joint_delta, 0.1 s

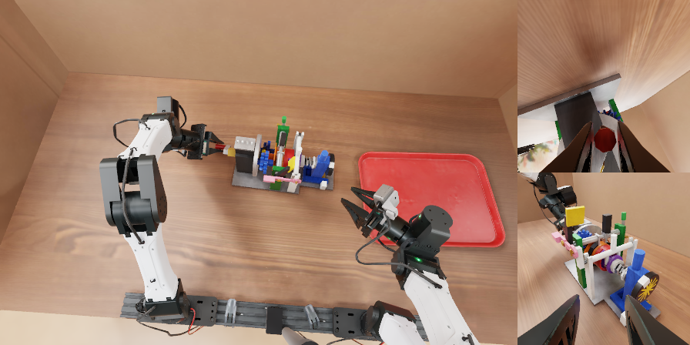R joints -12 64 18 24 -61 -19, 288 -163 180, 63 76 -18, 77 -64 0, 39. L joints 8 127 92 -47 48 -74, 459 196 69, 22 -72 -65, 93 -4 36, 21. Camera 36 57 868, 40 1 -92, 7 -100 2

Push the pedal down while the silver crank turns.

R500500500500500500501 L499498500499492501517
